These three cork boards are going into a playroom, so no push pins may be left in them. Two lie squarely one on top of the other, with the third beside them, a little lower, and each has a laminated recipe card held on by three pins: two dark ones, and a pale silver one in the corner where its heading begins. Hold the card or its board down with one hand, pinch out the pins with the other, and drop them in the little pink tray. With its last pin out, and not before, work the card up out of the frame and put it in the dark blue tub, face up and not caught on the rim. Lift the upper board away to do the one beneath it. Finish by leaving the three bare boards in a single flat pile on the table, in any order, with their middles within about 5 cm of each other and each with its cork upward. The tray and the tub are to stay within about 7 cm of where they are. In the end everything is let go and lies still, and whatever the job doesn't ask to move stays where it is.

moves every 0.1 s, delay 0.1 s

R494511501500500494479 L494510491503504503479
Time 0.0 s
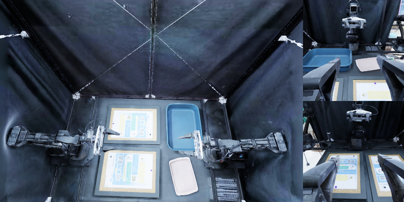C563 R546730305400498502502500600065 L466728309600496497497495400065

R488522502500501487479 L489519482507507506479
R478540504500501475488 L479536465514515511488
R471548507500502469500 L472548453518521515500
R466556509500502464500 L468555447522526517500
R465559509499502462500 L466558446524529518500
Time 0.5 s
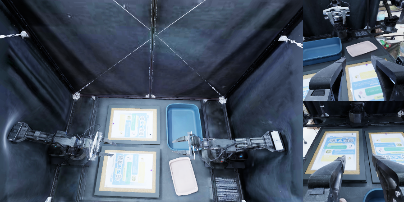C563 R539747306405531503503500600045 L458741296597512479478509403045

R464559509497502461500 L466558448527532521500
R464559508496501462500 L466557449528534523500
R466554508496501466500 L467552452527533525500
R468550507496500469500 L470546454525531525500
R472542507496500474500 L471541455526532524500
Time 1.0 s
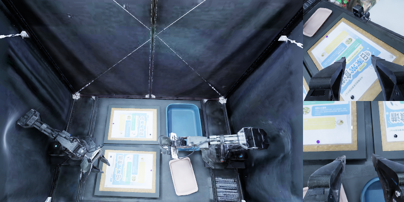C563 R525776309440580501504502600045 L443768274568556453430530435045

R475537506496499478500 L472540457527532524500
R479529506496500483500 L474539459527531524500
R481523505496500486500 L474540460526531523500
R486508504498500493500 L479533466522527520500
R491497503 L483527472518522517500
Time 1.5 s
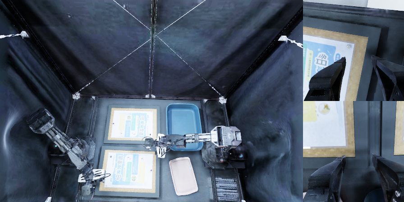C563 R517795310470595494505508600045 L430789257518592465402515488045

R493489503 L491514483510513509500
R493488503500500503500 L497503490503505504500
R493487503500500503500 L501496494
R494488504500500503500 L502495495
R495490503 L502495496
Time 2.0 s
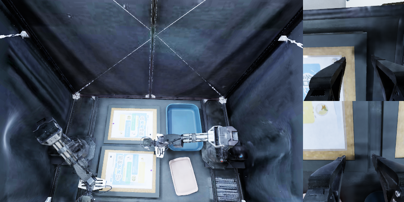C563 R516795310473596494505508600045 L426795252503597476400504504045

R496491501 L501495496
R498493500 L501496497
R499495500 L501497498
R499497500 L501498499
L501498499
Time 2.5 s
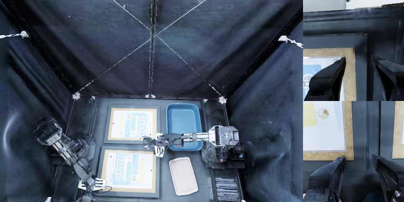C563 R515793311471595494505508600045 L427794252503597475400504504045

hold
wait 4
R499504501 L497504500
R498508502 L493509501
R498512501 L492513502
R498514502 L491516503
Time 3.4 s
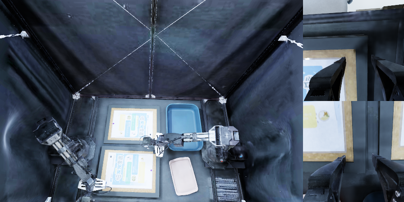C563 R514793311469595494505508600045 L427795251504596474400505505045

R500515501 L493515504
R501514500 L495515505
R504515500 L495514507
R506516500 L493514509
R508518499 L493514511
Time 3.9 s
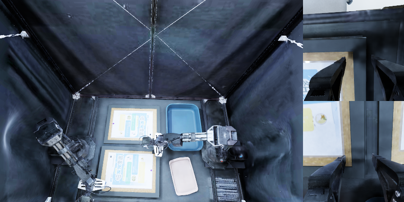C563 R513795312468594494504508600045 L425798251504596473400506504045

R511519500 L493514511
R510516499500500497500 L494512510
R509514499500500497500 L496509508
R508512499500500497500 L497508507
R508511498500500497500 L497508506
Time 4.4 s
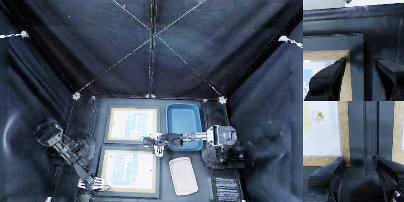C563 R514797312467594494505508600045 L424800252504596473400506505045

R508512498500500497500 L497507507
R508512499500500497500 L497507507
R505508499500500498491 L498506506502500501491
R505508498499500497491 L498506505502500501491
R504507499500500498487 L498505504502500501487
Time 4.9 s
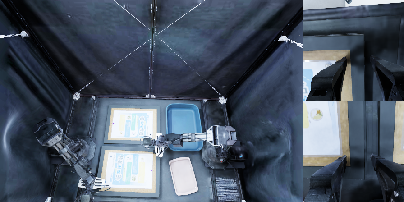C563 R514798312468594494505508600040 L425801252505596473400506505040

R503506501500500498492 L496505504502500501491
R504507501500500498487 L495505505502500502486
R504506503500500498490 L494505504503500502490
R504506502500500498482 L494505504502500502482
R504506501500500498485 L495505504502500502485
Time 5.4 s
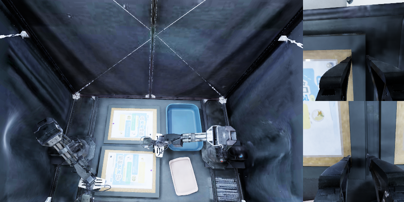C563 R514798311468594494505509599026 L425801252505596473400507504026

R504507501501500498475 L496505504502500502475
R505508501501499497475 L496505504502500502475
R504507501501499498475 L495505504502500502475
R505507501 L496505504
R504507501 L495505504
R504507501 L495505504
R505507501 L496505504
R504507501 L495505504
R504507501 L495505504
R505507501 L496505504
R505507501 L495505504
R504507501 L495505504
R505507501 L495505504
R504507502 L496505504
R504507501 L495505504
R502501501 L498500502
R500496500 L500496500
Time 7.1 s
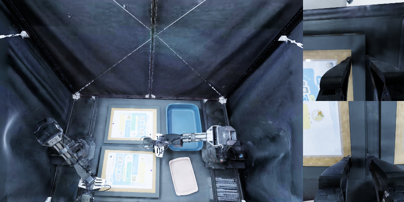C563 R514798311468594494505508600026 L425801252505596473400507504025

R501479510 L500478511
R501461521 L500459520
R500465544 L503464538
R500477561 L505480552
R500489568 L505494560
